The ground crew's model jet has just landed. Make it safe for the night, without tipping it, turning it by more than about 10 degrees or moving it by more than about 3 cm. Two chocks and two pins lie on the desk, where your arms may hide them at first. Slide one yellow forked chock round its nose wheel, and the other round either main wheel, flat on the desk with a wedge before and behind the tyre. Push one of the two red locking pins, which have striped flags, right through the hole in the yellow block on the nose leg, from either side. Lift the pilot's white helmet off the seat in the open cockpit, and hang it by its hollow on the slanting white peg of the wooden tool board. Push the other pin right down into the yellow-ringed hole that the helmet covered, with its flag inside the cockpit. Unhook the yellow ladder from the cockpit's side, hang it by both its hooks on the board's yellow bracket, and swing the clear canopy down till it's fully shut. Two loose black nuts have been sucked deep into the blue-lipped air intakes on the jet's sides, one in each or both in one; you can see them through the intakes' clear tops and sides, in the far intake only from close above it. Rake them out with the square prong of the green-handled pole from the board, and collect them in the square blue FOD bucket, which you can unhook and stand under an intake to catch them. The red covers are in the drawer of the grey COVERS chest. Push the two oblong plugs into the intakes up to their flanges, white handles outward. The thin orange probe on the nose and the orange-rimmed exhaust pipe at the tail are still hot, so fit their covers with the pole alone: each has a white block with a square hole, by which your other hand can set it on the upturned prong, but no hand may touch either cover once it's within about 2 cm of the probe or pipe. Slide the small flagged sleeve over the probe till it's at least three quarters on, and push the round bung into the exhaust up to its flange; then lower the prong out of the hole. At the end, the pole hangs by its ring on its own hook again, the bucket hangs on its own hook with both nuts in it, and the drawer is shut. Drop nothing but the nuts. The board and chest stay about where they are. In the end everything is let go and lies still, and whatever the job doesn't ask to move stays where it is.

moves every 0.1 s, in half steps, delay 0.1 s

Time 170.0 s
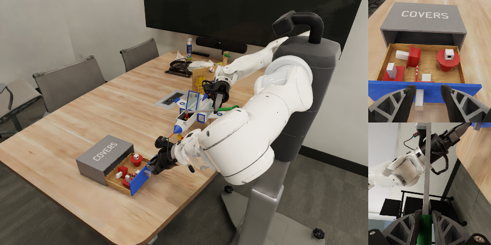C534 R534627457473520406487596524014e620592546 L467660417432562540547494588031e523568334

R506534468531496516490 L462498542505496511500
R504520479521496511490 L464498545502496511500e543624516
R503506486510496505490 L474504542500498507500
R500506493509496504490 L480504533
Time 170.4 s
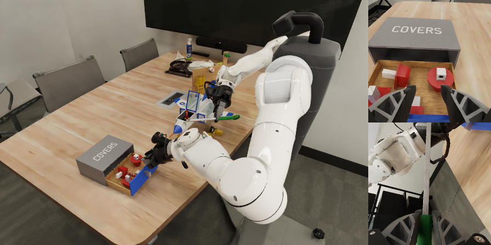C534 R534635451472536411476587543014e618591546 L460660427427554542547495588031e535597332

R502504492507496503490 L485504525498500504500
R503504493 L487504517
R502502496 L490508511
L489506509497500502500
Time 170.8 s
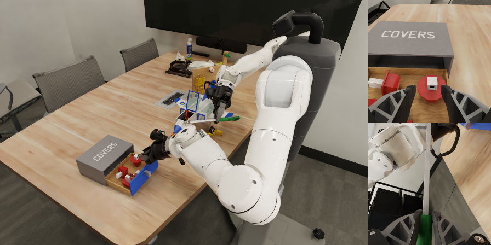C534 R535636450472539412474585546014e617591546 L457661432426552542547497588031e536606337

L492508510
L492508507
L492508507497498502500
L491508508
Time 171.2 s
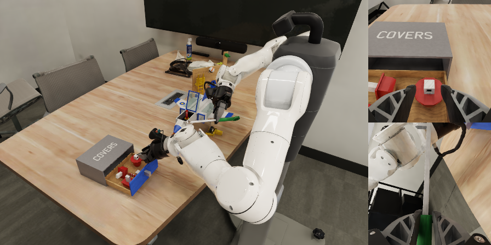C534 R535636450472539412474585546014e617591546 L456662435425552541547498588031e535609339

L495506503
L497502499
hold
hold
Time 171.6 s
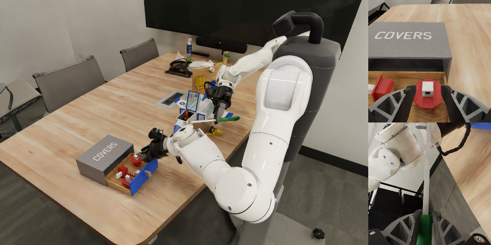C534 R535636450473539412474585546014e617591546 L455663436425552540547499588031e535611341

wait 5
L492512502
L483522506501500502500
L484524508
L485518507
L487514506
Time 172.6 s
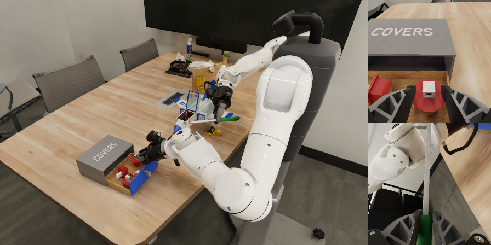C534 R535636450473539412474585546014e617591546 L452667437424552540547500588031e535614343

L492508502501500502500
L495506503
L494508506
L491508505
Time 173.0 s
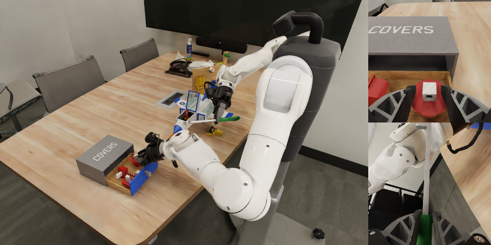C534 R535636450473539412474585546014e617591546 L451669437424551540547500588031e535616345

L491510505
L493508504
L497504502501502502469
L498500501501502502469
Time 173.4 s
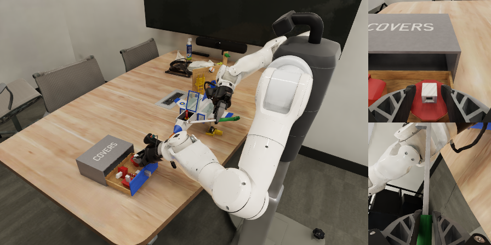C534 R535636450473539412474585546014e617591546 L449671438424551540547500588024e534617346

L500500500500500500484
L500500500500500500485
L500500500500500500485
L500500500500500500485
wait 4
L503478498
L508454493499502498490
L503448486493514492490
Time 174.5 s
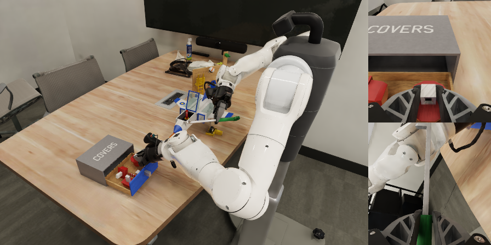C534 R535636450473539412474585546014e617591546 L450668437424551540547500588016e534614345

L497454480486522488490
L492456475483524487490
L492458479482526485490
L492456479482526485490
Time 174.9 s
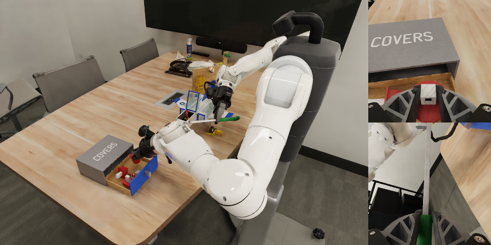C534 R535636450473539412474585546014e617591546 L450660433437563545561504579016e529602338

L492454479483526487490
L497454480480524486490
L502454485478524487490
L510450494479524489490
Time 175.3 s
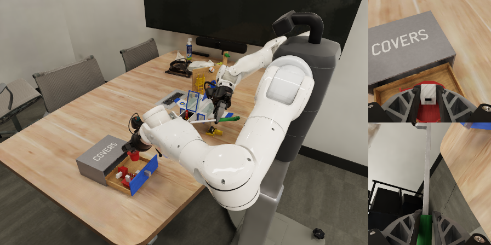C534 R535636450473539412474585546014e617591546 L450652429455577545576507565016e524591337

L518450499479522489490
L519456505483516492490
L519464507489512493490e474440507
L518470503488510496490
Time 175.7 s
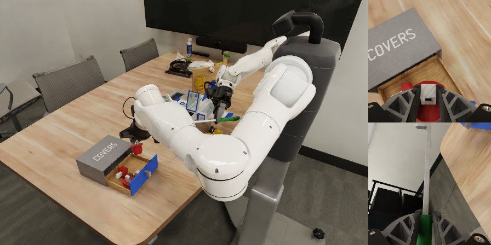C534 R535636450473539412474585546014e617591546 L455643429468586540585508552016e519586339

L519470505489510497490
L527466507489510497490
L535460507488510496490
L559446509482512494490e490388518
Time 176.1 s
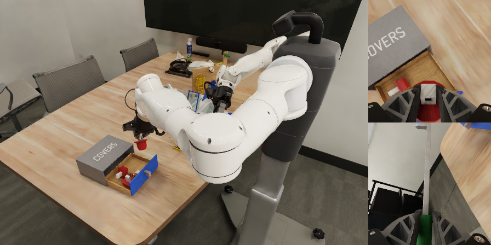C534 R535636450473539412474585546014e617591546 L459640430473589536588508546016e516575340

L582434511477514493490e495342534
L590430502474512495490e504344533
L586430488473508498490e519346531
L580436482476506498490e528364530
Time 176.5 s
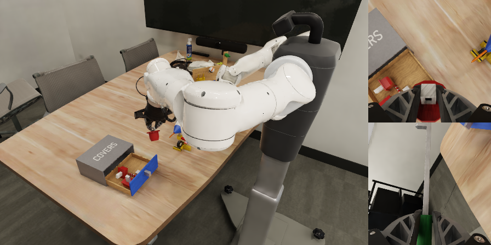C534 R535636450473539412474585546014e617591546 L473632434482594528593507537016e513556345

L544462487487504501490e524416520
L537478499491504501490
L558476502489502497490
L565470507487506498490
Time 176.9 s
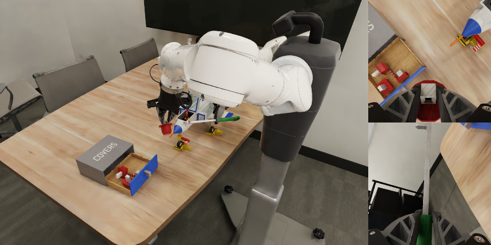C534 R535636450473539412474585546014e617591546 L484624433484597518593509534016e517537351

L538482505493504500490e525436534
L539486502491502501490e536426544
L556482499487502498490
L558480502487504498490
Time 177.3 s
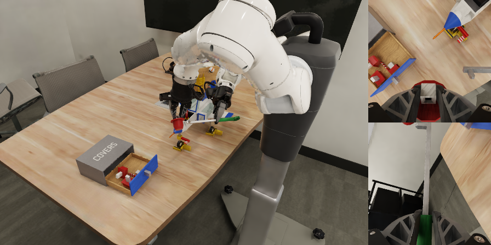C534 R535636450473539412474585546014e617591546 L495619434486598511594510532016e523524358

L540486504492502498490e541444545
L532496506490500499490e542442561
L529502506487498498490
L527504507489500497490
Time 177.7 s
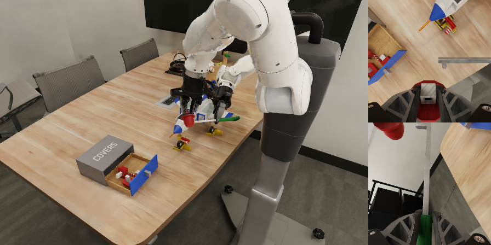C534 R535636450473539412474585546014e617591546 L504617435488599504594510531016e531513369

L520504506493500500490e528470551
L515502505496500500490e531472544
L507504503
L501510506497500499490
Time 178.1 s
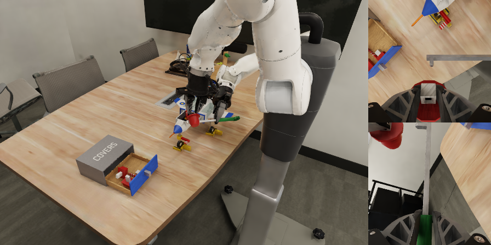C534 R535636450473539412474585546014e617591546 L508618436488599499594512531016e536507378

L500514507e506492534
L499512510e510490536
L499512505497498499490
L500508504
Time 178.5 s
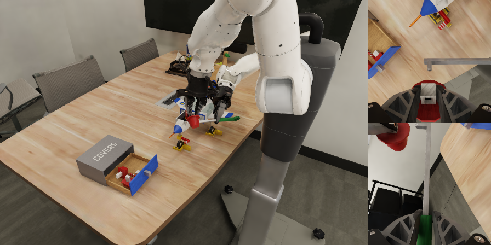C534 R535636450473539412474585546014e617591546 L508621437489599497594512531016e537506383

hold
hold
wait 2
L498504504501502502490
L496510505
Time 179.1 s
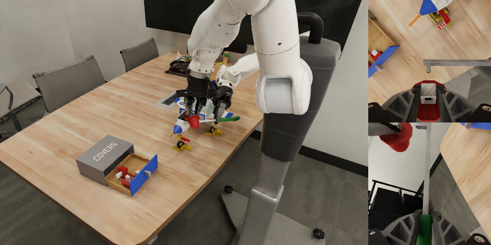C534 R535636450473539412474585546014e617591546 L508621437489599496594511532016e536506385

L496514505
L497514507
L495512508e507496524
L497512507e510494524
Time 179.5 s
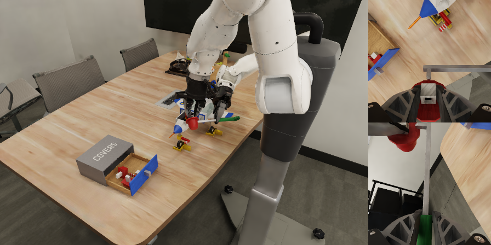C534 R535636450473539412474585546014e617591546 L507624439489599497594512531016e535506388

L497506502
L498508504
L498510504
L499508503
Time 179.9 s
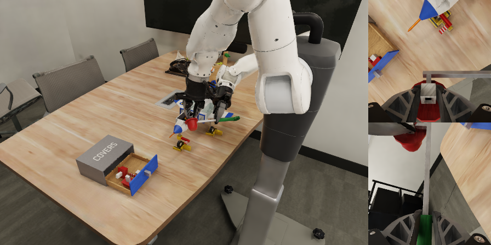C534 R535636450473539412474585546014e617591546 L506626440488599497594512531016e535506392

Le508496509
Le511496507
hold
hold
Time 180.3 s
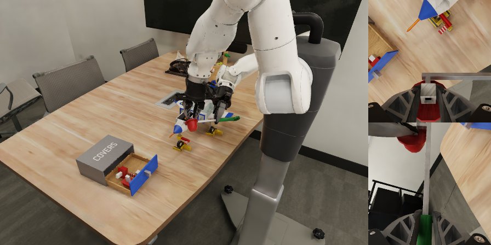C534 R535636450473539412474585546014e617591546 L506627440489599497594512531016e536506393

hold
L497502499502500499490
L498504501
L499508503
L498508504
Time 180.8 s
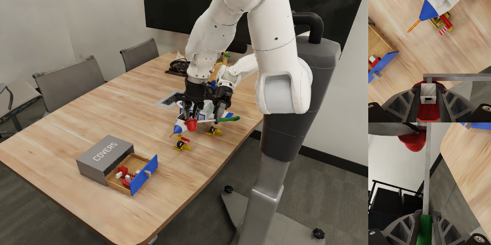C534 R535636450473539412474585546014e617591546 L506627440489599498594511531016e535506393

L498508504
L498508504
L498510504
L498510504e504500519
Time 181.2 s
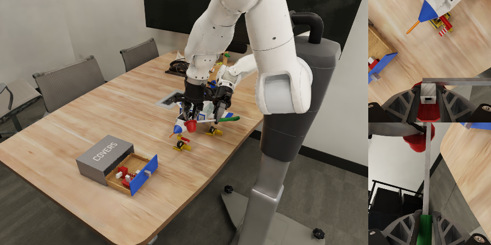C534 R535636450473539412474585546014e617591546 L505629441489599498594511531016e534507395

L499506503e507498515
hold
hold
hold
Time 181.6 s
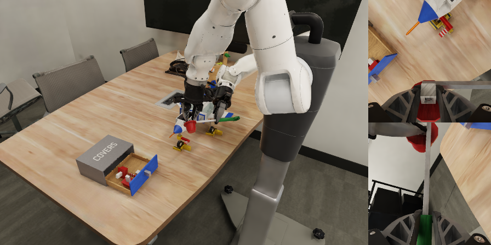C534 R535636450473539412474585546014e617591546 L505630442489599497594511531016e534506397

L500500500500498500517
L500500500500498500517
L500500500500500500513
hold
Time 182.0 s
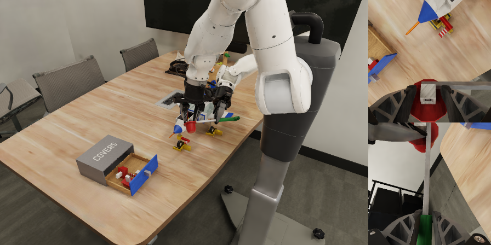C534 R535636450473539412474585546014e617591546 L505630442489599497594511532030e535506397

hold
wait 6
L502480496
L506458494
R512506521498508501490 L499454491503504498500
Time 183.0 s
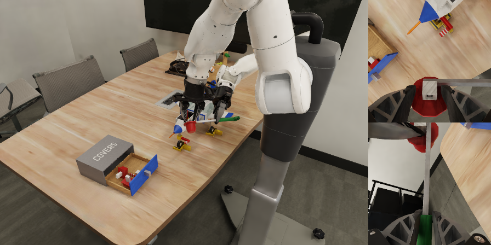C534 R535636450473539412474585546014e618591546 L505627441489599497594511532031e536506395

R525512541496518500490 L493458488504508495500
R535520554493524497490 L480478482505510492500e494506455
R540518555493524497490 L468492482505514492500e482512462
R541518559493524497490 L465500481506512491500
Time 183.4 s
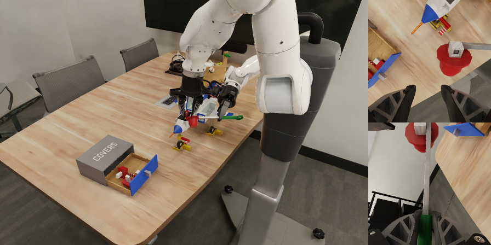C534 R539638459461536415479586546014e629587546 L502620438493600501597507525031e536506385

R525512534496514498490 L480500491504506495500
R527510533496512498490 L478504487502508496500e496502498
R535506549493518500490 L468506482503514493500e492504495
R542514561493522497490 L459506476503512493500
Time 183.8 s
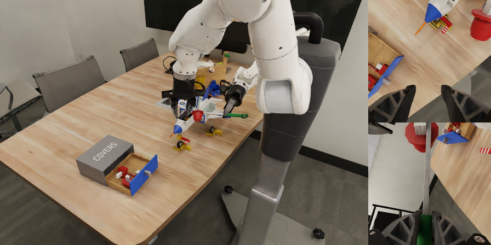C534 R545639466453533418484588544014e639582544 L498620436497600504598503518031e533508380

R528512539496514498490 L473504486504508495500
R528508539495514499490 L470510485502510496500
R537504553493518500490 L456518478502516496500e479512501
R543510563493522497490 L449520475502516496500e475516501
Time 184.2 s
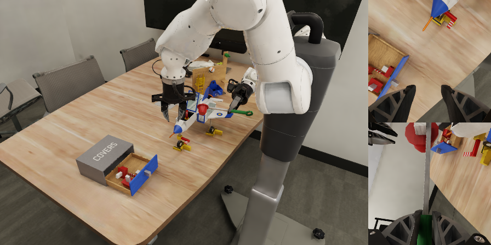C534 R552640477442528424490591541014e649574541 L489622431501600507600498507031e528511377

R529508541495514499490 L465512481501510497500
R529506541493512497490 L466518483499510498500
R535500554492516498490 L454528479497516499500
R540504567492520498490 L448534473499518498500
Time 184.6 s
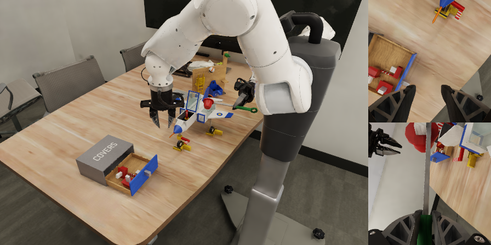C534 R559640487434524429495593536014e655568537 L480626427503600506600497497031e523514378

R529504543495512499490 L466522483500512500500
R525506545496512498490e501478497 L466526483496510500500
R530502557492514498490e501478497 L458536481494514501500
R537508569491516496490 L452542475494514501500
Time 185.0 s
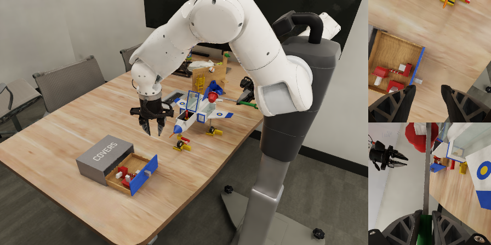C534 R565639497427520435498595531014e658563535 L472633423504600504599497486031e518519380

R525506545495512499490 L467526485497510502500
R522510548493510497490 L467528485493510504500
R522510559489512497490 L459538483489516505500
R525516572489514497490 L455546480489516505500
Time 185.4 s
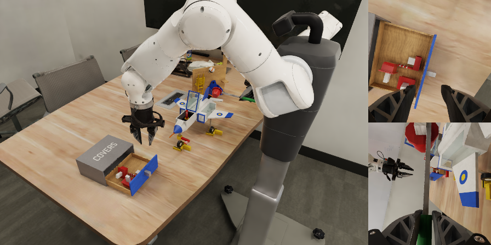C534 R570640509421516441501597525014e658562535 L464640419502600499597498477031e512523384

R516512546493508497490 L469530488493510504500e478524511
R512520547493506497490 L472528489491510505500
R510522559488508500490 L466536486487514506500
R510530571489510497490 L465544484484516508500
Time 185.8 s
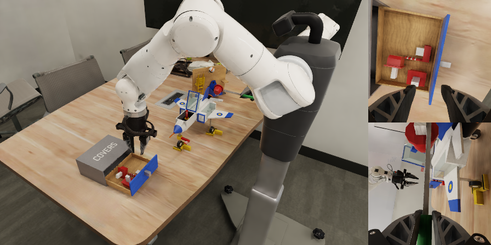C534 R573642520418512444503598517014e656565536 L457647415498600492595499468031e507529388

R507522547492506495490 L474528492490510506500
R501528544491506496490 L481526493489508505500
R495534550486506497490 L480530491485510507500
R495540550490504495490 L485532490487510506500
